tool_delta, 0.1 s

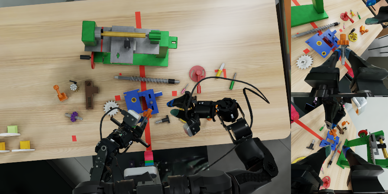R 83 1306 70, -89 45 5, -33 -73 60, 31. L -6 1357 30, 59 64 49, 77 -27 -57, 11. Camera 1470, 0 100 8, 100 0 0

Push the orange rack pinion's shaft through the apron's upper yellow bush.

R500503511510504485499 L500500500500500500489
